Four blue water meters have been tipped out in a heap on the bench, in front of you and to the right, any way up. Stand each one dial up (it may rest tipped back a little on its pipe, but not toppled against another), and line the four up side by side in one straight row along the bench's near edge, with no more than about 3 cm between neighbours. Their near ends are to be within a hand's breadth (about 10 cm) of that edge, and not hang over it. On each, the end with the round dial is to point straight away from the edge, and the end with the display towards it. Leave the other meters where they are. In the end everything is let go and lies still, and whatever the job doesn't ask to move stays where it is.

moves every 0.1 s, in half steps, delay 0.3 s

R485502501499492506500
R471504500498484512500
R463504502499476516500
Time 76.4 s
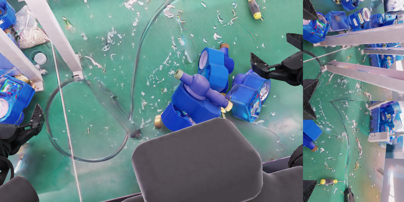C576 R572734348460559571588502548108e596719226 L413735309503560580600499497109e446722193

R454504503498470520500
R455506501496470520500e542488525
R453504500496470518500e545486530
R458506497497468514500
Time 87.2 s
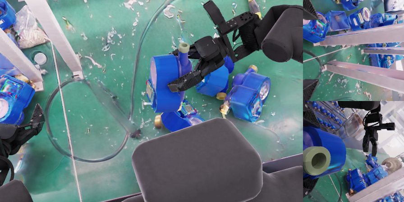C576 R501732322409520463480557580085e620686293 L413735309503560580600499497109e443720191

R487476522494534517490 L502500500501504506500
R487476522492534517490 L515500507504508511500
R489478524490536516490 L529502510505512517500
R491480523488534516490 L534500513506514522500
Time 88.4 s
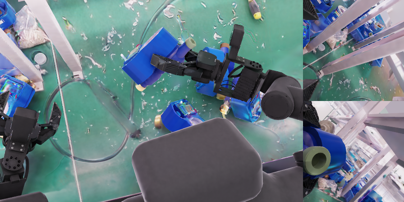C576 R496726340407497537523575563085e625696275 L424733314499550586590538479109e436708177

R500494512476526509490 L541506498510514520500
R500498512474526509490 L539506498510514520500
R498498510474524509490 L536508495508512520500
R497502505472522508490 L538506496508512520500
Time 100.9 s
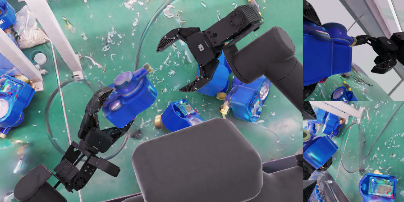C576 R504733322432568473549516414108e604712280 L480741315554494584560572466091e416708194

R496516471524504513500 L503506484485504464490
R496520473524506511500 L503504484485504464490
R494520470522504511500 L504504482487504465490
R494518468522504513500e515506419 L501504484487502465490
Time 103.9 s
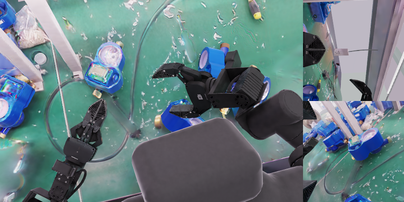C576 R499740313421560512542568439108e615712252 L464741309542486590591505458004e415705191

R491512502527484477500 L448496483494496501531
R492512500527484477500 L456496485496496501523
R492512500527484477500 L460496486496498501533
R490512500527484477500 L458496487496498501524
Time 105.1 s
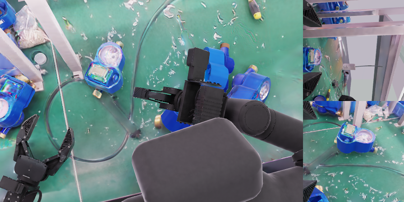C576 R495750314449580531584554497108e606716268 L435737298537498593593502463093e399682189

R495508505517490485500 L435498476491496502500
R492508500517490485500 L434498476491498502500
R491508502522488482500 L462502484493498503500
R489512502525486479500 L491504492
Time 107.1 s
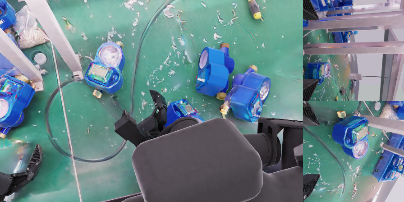C576 R488764317478554581574456550091e583723272 L416736291533507594594501467108e390668196

R488518498525484477494
R487512501527484477500e485504493
R489510504527484477495e485506485
R491518494523486476500
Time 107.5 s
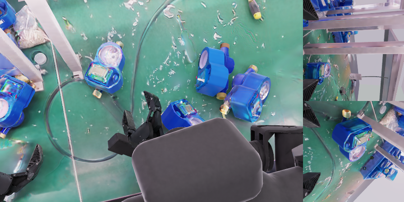C576 R487767318477543587562437547086e579725269 L416736291533507594594501467108e390668196

R490516498525486477500
R487510503527484477500
R487510503527484477500e486502499
R487510503529484477500e487504493
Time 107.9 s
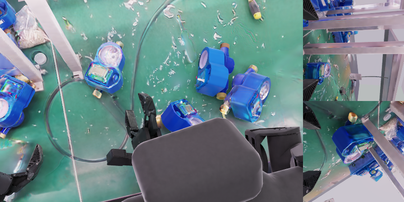C576 R485769318473530592545420539081e576725269 L416736291533507594594501467108e390668196

R491518496525486479495
R490516500525484477495
R486510507527484477500
R484510509527484477500e479500504
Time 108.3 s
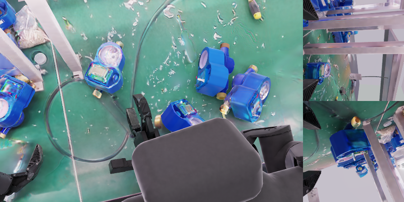C576 R483772319467516593526407525080e573725270 L416736291533507594594501467108e390668196

R483506513520488484500e484500499 Le504504491
R489506514510494492500 Le504504491
R489502514507496495500
R489498514507498497500
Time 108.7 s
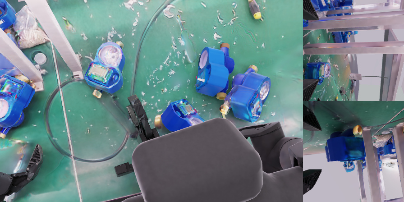C576 R480775320459505591509401510076e569725271 L416736291533507594594501467108e391668196

R489496512504498499500
R489496512504496499500
R489498512505496497500
R489498512505498497500
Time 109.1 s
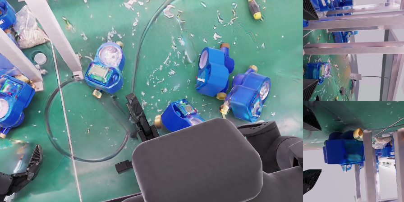C576 R479776322457503590504400505076e567725272 L416736291533507594594501467108e391668195

R491496506
R495496503
R496496501
R496496501
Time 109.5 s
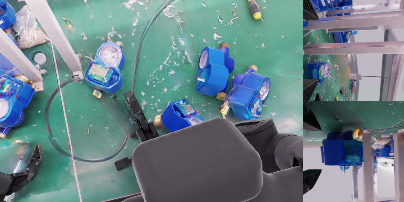C576 R478776324455502590502400503076e566724273 L416736291533507594594501467108e391668195

R496496501
R496496501
R498496502
hold
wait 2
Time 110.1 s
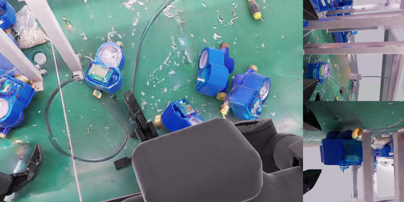C576 R477776325455501589502400503076e565724273 L416736291533507594594501467108e391668195

hold
R485502525502502502500
R471502551501502504500
R475498550501504504500
R481498543
R479502543
R483498541
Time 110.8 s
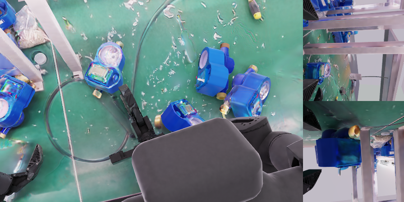C576 R473776330456500590504400502076e561723275 L416736291533507594594501467108e391668195

R487496534
R492498519500500500481
R498498508500500502481e499502494
R502502502500500500485e502504490
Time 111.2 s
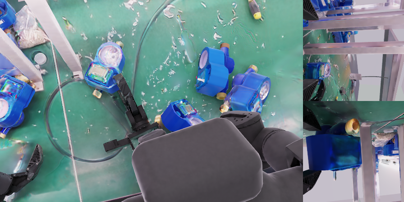C576 R470776338456500590505400502076e556722277 L416736291533507594594501467108e391668195

R508508500498502500495
R506504501
R506502501
R504502501
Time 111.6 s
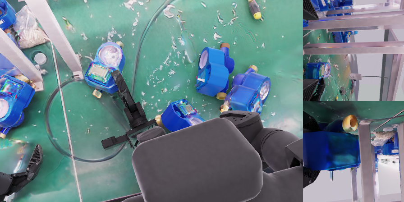C576 R468776340456500590506400502058e556722277 L416736291533507594594501467108e391668195

R506502501
R504502501500500498460
R502502500500500498460
R502502500500500500460
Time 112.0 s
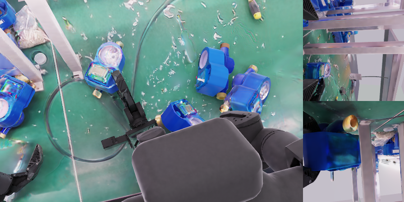C576 R469776340456500590506400503058e556722276 L416736291533507594594501467108e391668195

R502502500500500500460
R502502500500500500460
R502494500
R502486500
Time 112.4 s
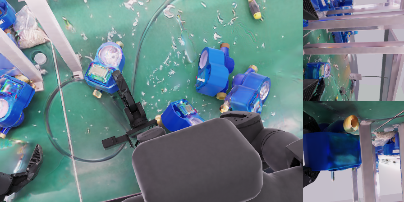C576 R469776340456500590506400502057e556722277 L416736291533507594594501467108e391668195

R500474500
R494460501
R489440502
R485420503507498506490
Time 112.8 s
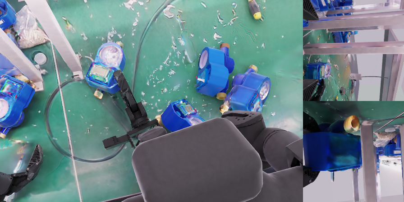C576 R470776340457501590504400503057e558722277 L416736291533507594594501467108e391668195

R483398505509498506490
R482386507507498506490
R482412507509498508490
R482446507508496510490e504498503
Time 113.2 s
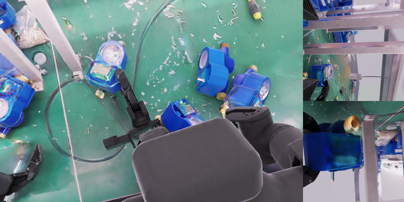C576 R471769339458504591502400506057e562721280 L416736291533507594594501467108e391668195

R489468504507498508490
R491470502507500506490
R487468503507500506490
R485466505509498508490
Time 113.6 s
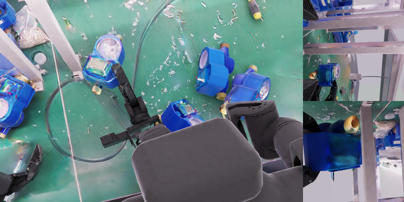C576 R470760339457504590502400506057e564720283 L416736291533507594594501467108e391668195

R485468503507498508490
R489480502
R496492499
R496496499
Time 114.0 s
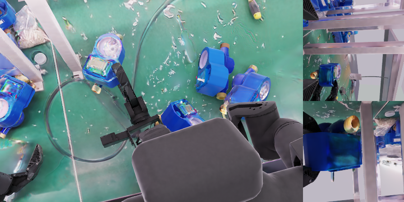C576 R470758340457501590504400504057e565720283 L416736291533507594594501467108e391668195

R498496500
hold
hold
hold
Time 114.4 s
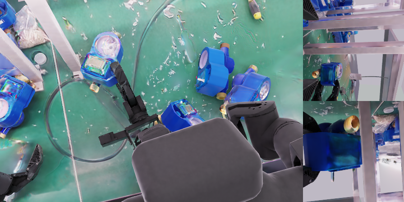C576 R469757340457500590505400503057e564720283 L416736291533507594594501467108e391668195

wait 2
R500490500
R500482500
R502482488500496498490
R507488475501492494490
R510502451502484492490
R511512437504480493490
R515522430502478492490
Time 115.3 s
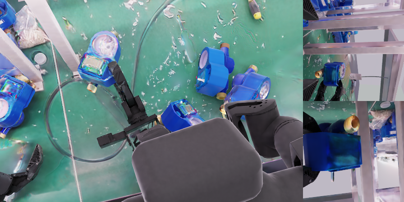C576 R468752337455499589506400502057e565720284 L416736291533507594594501467108e391668195

R517522430502480492490
R514516444503484495490e534502493
R516516442501484494490e535502491
R522526433498482491490
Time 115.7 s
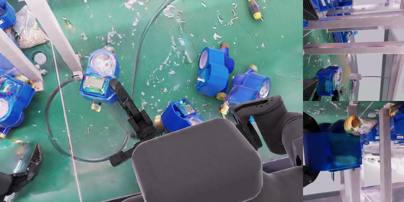C576 R469754322441500581501400501057e572719286 L416736291533507594594501467108e391668195

R523532429496482489490
R520524435498482491490
R520520435497482493490
R522524435498482491490
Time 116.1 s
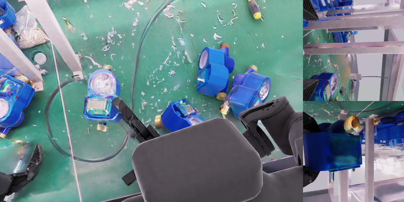C576 R471755311432500574499400500057e577719285 L416736291533507594594501467108e391668195

R524524435498482491490e530498494
R526522436496484491490e531498490
R528526432494486491490
R525538438494486491490
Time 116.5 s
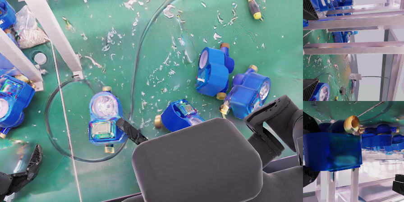C576 R473757297423503564496400500057e580718286 L416736291533507594594501467108e391668195

R522536453495490493490
R521536466497492493490
R516524481499496496490
R512526492e516506483
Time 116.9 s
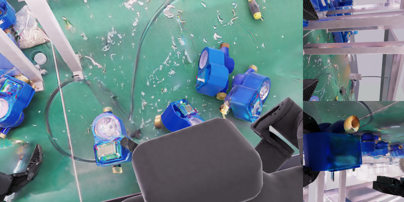C576 R477762283416509554491400503057e584718285 L416736291533507594594501467108e391668195

R510530500e517508479
R512538500497502493490
R512534500499502494490
R508524500
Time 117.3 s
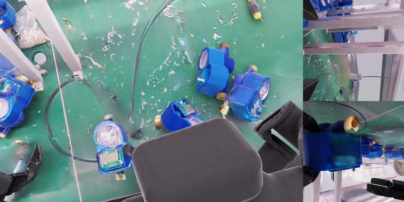C576 R477765281415508552492400502057e585718283 L416736291533507594594501467108e391668195

R507520497
R505518497
R505520497
R505520497
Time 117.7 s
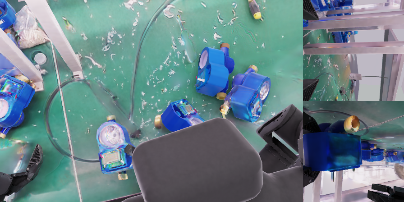C576 R478769281415510552490401502057e586719281 L416736291533507594594501467108e391668195

R503518496
R503512496
R503508496
R503506496
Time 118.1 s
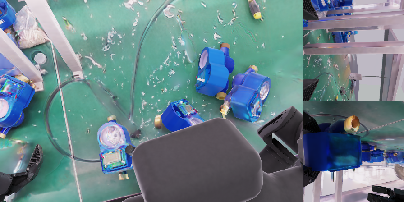C576 R479772281415510552490401502057e586719280 L416736291533507594594501467108e391668195

R503506496
R503506496
R503506496
R503506496e508502491
R502504498e508502491
R504504501
R505506503
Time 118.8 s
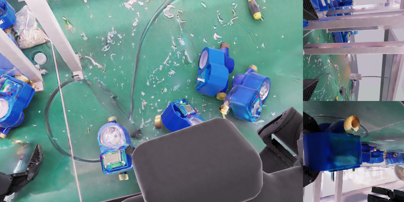C576 R478772281415510552489401502057e586720280 L416736291533507594594501467108e391668195

R504504503
R504502501
hold
hold
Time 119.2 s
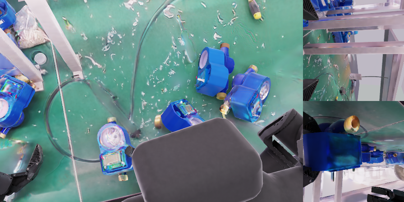C576 R478773281416511553489401503057e586720279 L416736291533507594594501467108e391668195

hold
hold
R500506500498500502490
R500512500
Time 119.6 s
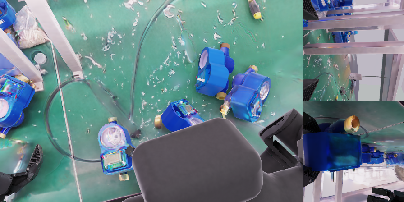C576 R479773281416511553489401503057e586720279 L416736291533507594594501467108e391668195

R502514502
R502512502
R502510500
R500508498
R500508498498502500524
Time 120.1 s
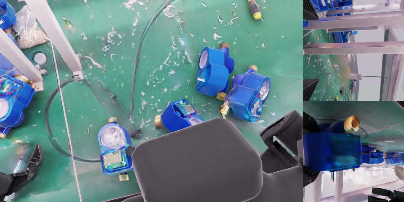C576 R479774281415510552490401503057e587720278 L416736291533507594594501467108e391668195

R500508498498502500524
R500510498498500498521
R503516495497500495508
R503512496
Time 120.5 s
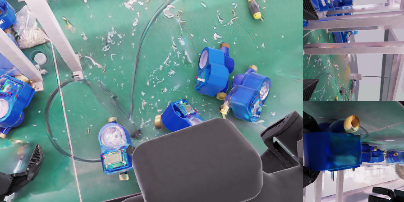C576 R479774281416508553492400502065e587720278 L416736291533507594594501467108e391668195

R502508498
R502506498
R502506498
R517502489
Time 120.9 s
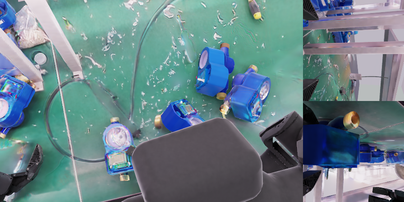C576 R479774281416509553491400503080e586720277 L416736291533507594594501467108e391668195

R533496480
R553492470
R564488466
R546492475
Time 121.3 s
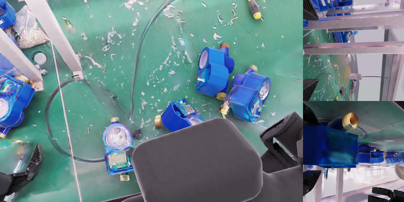C576 R481774279416510553491400504080e588720277 L416736291533507594594501467108e391668195

R528472485
R522444490502498502500
R524426501501486504500
R523416515503474507500e559434571
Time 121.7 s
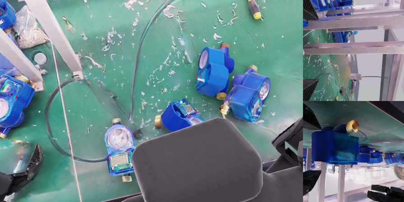C576 R489772274416510553490401504080e594718276 L416736291533507594594501467108e391668195

R521422527505470507500e561418578
R524438530504472503500
R520444531506472501500
R518448530506474501500
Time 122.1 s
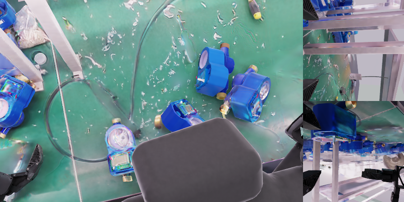C576 R492756273409505541495400502080e602710285 L416736291533507594594501467108e391668195

R520454531506474499500
R520458531506474499500
R522464533507476497500
R522466533507476495500
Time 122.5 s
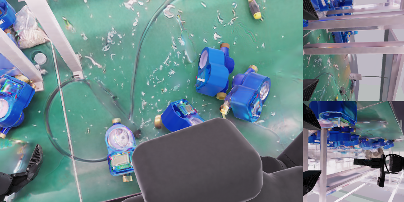C576 R495745275402503520497400500080e610692298 L416736291533507594594501467108e391668195

R524472534508476493506
R525476536508476493506e531424500
R529486537508474489507e525428497
R532490541509474488505
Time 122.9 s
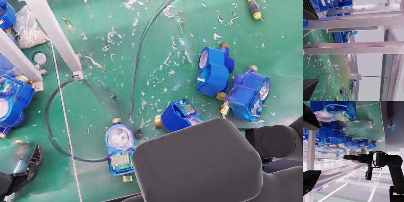C576 R499738278400505500495400498080e616675304 L416736291533507594594501467108e391668195

R535500546509472486506
R539510547510472482500
R542522545511470478505
R544530546511470478500
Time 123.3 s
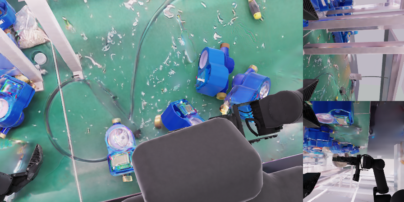C576 R505736283403514479488401493088e618661305 L416736291533507594594501467108e391668195

R542540545509476477500e466474526
R542546542509478475500e467484522
R530532531508486483500
R526532532506488483500
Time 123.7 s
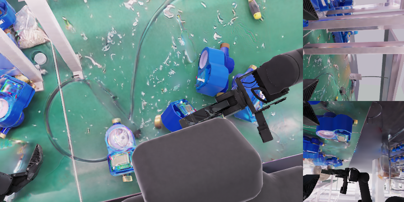C576 R516743291415532458473405483093e612651311 L416736291533507594594501467108e391668195

R536544532505486477500
R534542534506488479500
R536546532506490479500
R537550530506490479500
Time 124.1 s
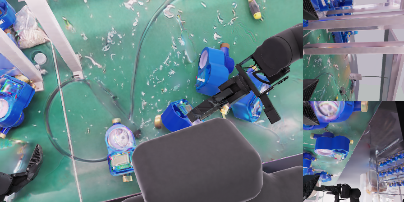C576 R522750297424544452463410477094e606649315 L416736291533507594594501467108e391668195

R534546525504490480500
R523532515503494484500
R513530507502496488500e491514504
R508530502502498490500e493518505
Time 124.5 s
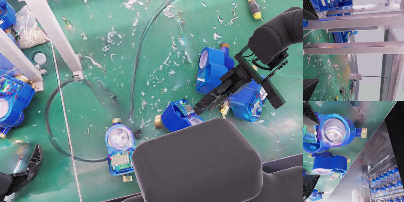C576 R529760303436557448452418470094e599649318 L416736291533507594594501467108e391668195

R502526502501500494500
R500520500501498494500
R502518502
R500514502501500496500
